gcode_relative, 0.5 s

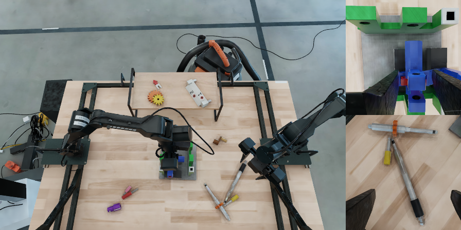R -113 -293 158, -28 37 -89, 80 61 -1, 79. L -43 2 127, -14 -24 -96, -99 4 14, 35. Camera -295 -10 1042, 43 2 -90, 0 -100 -2

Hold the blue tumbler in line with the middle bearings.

T1 G91 G1 X16.2 Y-5.5 Z-32.8 A-1.9 B-1.9 C6.9 S40.1
T2 G91 G1 X-5.6 Y-6.6 Z-31.2 A-0.5 B0.6 C0.0 S34.7
